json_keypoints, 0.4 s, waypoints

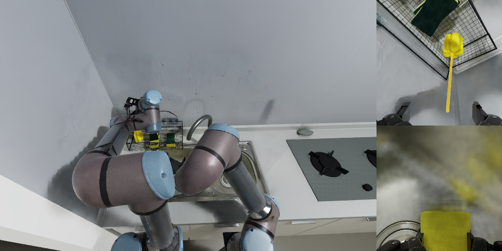R 360 113 -130, -16 -10 -98, -58 81 2, 56. L 665 307 265, 46 50 -74, -76 65 -3, 88. Camera -62 7 957, 67 -1 -75, -2 -100 -1
{"right": {"points": [379.5, 124.8, -12.0, 382.0, 82.3, -130.5, 337.5, 144.2, -129.1]}, "left": {"points": [610.6, 247.1, 353.0, 624.6, 342.0, 263.1, 706.0, 271.8, 265.9]}}

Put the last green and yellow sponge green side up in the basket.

{"right": {"points": [363.9, 75.2, 97.2, 376.9, 79.7, -23.4, 356.9, 109.3, -19.1]}, "left": {"points": [566.8, 216.0, 427.5, 538.2, 264.4, 308.6, 615.7, 189.7, 308.3]}}
